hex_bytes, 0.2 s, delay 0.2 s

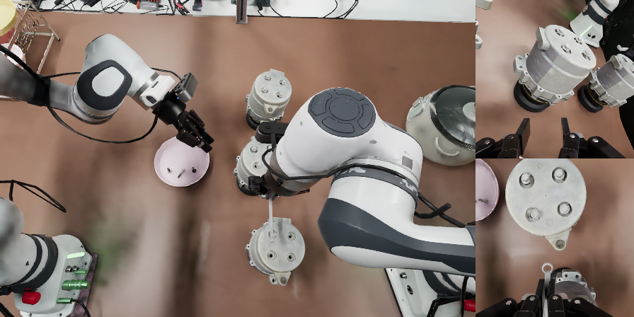R 87 594 149, -10 99 -3, 99 10 -2, 7. L -72 668 311, 67 60 -43, -3 -56 -83, 41. Camera 838, 2 93 37, 100 -2 0

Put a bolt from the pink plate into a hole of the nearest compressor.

5999007D77FE8237DAFFF74A7908658F76355BA883
